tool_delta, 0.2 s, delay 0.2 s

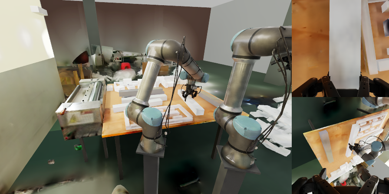R 831 165 879, -49 61 62, -85 -51 -17, 88. L 406 531 1174, 0 100 0, -100 0 -9, 60. Camera 597, 0 39 92, 100 1 0

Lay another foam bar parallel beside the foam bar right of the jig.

R500500500500500500501 L502442521500501484460
